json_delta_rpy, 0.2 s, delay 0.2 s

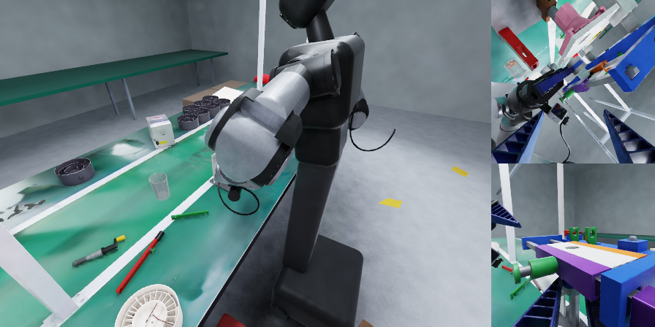R 268 24 181, 65 73 22, 74 -67 2, 28. L 208 107 222, 44 -87 -23, 74 20 64, 77. Camera -163 769 644, 41 -72 -56, -87 -50 0

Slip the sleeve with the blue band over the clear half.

{"right": {"position": {"x": 0.4, "y": 3.8, "z": -0.4}, "grip": 0.00}}
